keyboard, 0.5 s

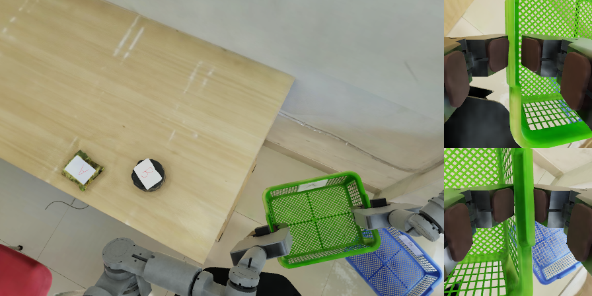R 426 1265 184, 6 97 24, 99 -8 10, 16. L 116 1254 117, 23 92 31, 94 -29 17, 16. Camera 1712, -4 95 30, 100 4 0

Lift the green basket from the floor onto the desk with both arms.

R> d1 r27 w1 j1 x1 L> d1 r30 w3 j1 x1
